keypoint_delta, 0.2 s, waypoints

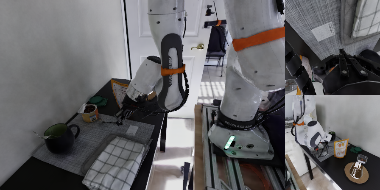R -129 474 512, -51 86 0, -53 -32 -79, 3. Camera 534, -2 54 84, 100 4 0

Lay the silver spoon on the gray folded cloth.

R505522500495498478499498486
